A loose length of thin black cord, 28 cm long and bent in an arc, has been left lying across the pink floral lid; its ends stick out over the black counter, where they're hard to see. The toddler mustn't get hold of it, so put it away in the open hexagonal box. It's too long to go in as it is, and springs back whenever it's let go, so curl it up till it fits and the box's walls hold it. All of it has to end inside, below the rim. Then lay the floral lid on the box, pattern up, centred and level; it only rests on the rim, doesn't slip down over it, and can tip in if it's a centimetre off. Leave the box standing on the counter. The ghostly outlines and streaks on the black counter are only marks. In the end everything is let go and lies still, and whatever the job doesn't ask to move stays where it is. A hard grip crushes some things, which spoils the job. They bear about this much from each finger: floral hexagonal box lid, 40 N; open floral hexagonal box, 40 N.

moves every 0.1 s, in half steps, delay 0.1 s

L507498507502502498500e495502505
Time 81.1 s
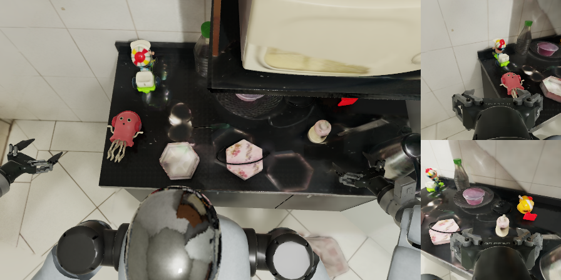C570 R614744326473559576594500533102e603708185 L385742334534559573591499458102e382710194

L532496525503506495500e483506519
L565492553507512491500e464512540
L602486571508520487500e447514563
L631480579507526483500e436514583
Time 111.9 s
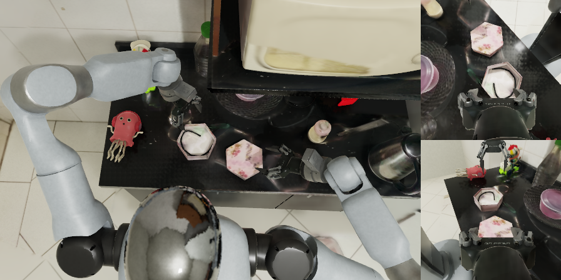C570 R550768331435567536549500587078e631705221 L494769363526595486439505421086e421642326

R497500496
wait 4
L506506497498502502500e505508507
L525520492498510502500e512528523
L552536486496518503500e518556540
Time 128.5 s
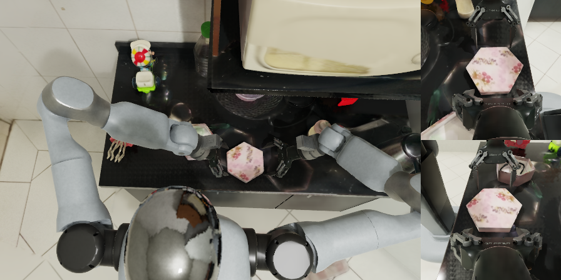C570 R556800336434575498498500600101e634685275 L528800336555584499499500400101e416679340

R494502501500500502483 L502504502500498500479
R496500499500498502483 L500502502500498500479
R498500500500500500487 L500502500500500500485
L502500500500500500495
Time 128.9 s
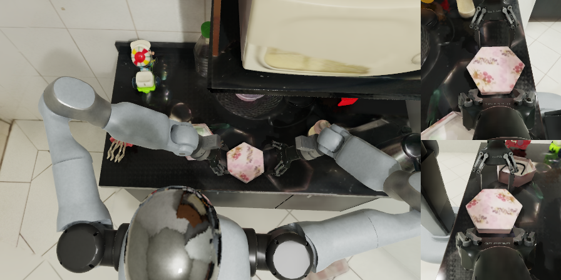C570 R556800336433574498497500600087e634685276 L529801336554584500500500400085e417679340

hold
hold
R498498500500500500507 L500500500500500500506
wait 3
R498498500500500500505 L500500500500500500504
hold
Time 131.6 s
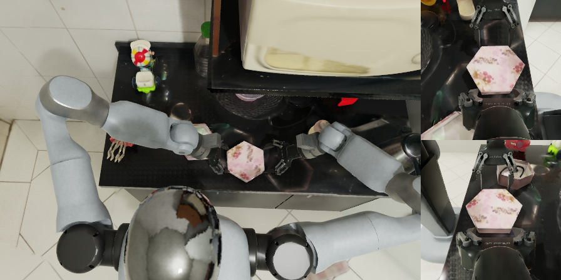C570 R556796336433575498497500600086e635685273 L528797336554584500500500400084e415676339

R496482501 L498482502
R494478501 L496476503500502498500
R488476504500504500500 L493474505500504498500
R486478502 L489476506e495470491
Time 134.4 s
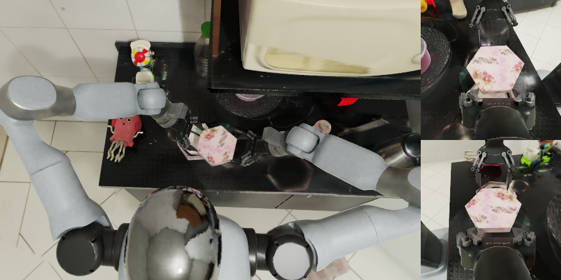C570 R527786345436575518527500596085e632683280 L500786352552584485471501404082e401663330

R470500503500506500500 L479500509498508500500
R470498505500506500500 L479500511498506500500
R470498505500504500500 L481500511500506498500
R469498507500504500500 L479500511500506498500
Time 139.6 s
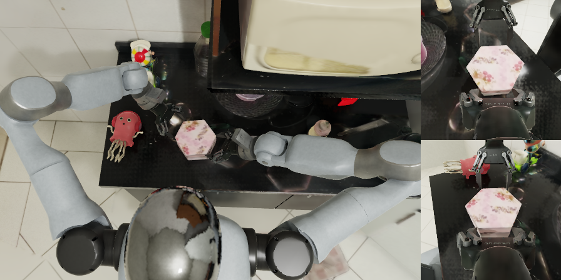C570 R508789349440574530546501589085e624686298 L483789362548584475452501412082e400667330

R498500500500500500517 L508502497498500500521
R498502500502498498513 L502502500500500500515
L494504501
L494504501
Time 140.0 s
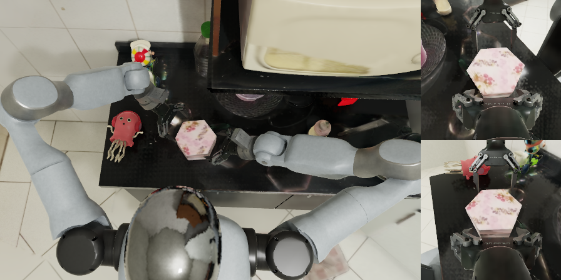C570 R507789349440574530545500589101e624686299 L484789362548584474452501412101e401668331

R504502499 L496502501
hold
R509496495 L490494503
R515490492 L483488509
R526474486 L472472518
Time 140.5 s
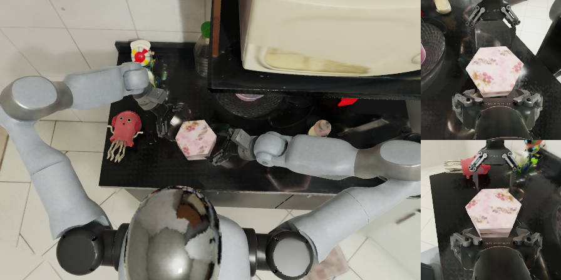C570 R508788349441575531545500589101e626685295 L482789362548584474452500412101e399667330

R535460480 L465460524
R543452479 L458452529
R545450477 L456450529
R536462482 L463460526
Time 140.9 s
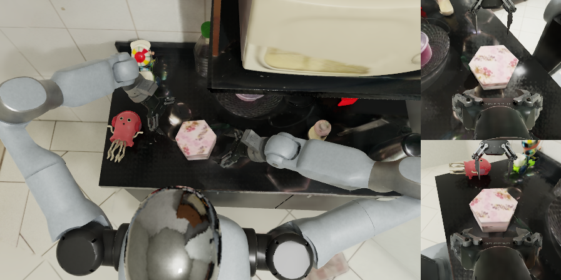C570 R517780344441575530545500589101e631683284 L474780366548584473452500413101e396664327

R525472488 L475472520
R513486492 L489486510
R504496497 L497494507
hold
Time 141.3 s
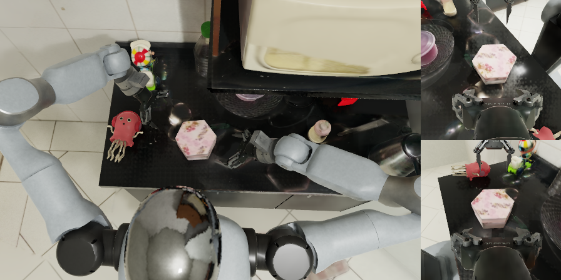C570 R520776343441574531545500589101e634682275 L471777369548584474452500412101e394663325

hold
hold
hold
hold
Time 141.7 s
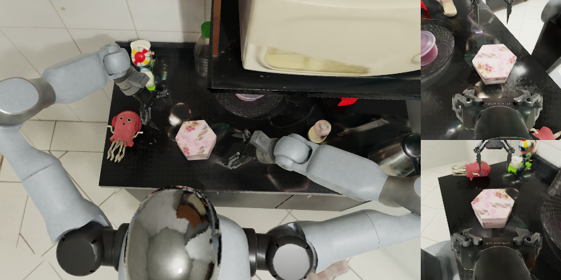C570 R520776343441575531545500589101e634682275 L471777369548584474452500412101e394663325

hold
hold
hold
hold
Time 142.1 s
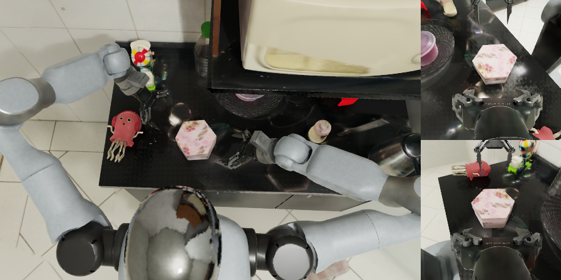C570 R520776342441575531545500589101e634682275 L471777369548584474452500412101e394663325

hold
hold
hold
hold
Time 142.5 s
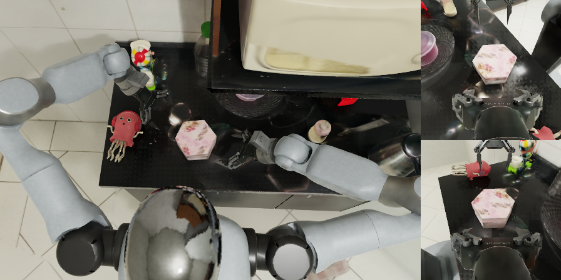C570 R520776342441575531545500589101e634682275 L471777369548584474452500412101e394663325

done
